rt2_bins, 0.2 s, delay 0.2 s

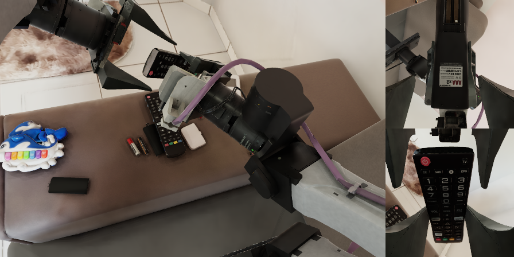R 351 -115 207, 85 53 -8, 40 -52 75, 45. L 352 -75 228, -19 -84 -51, 40 -54 74, 82. Camera 68 5 578, 39 -26 -88, -30 -94 15

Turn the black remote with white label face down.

0 128 128 128 128 128 128 168 128 128 128 128 128 128 13
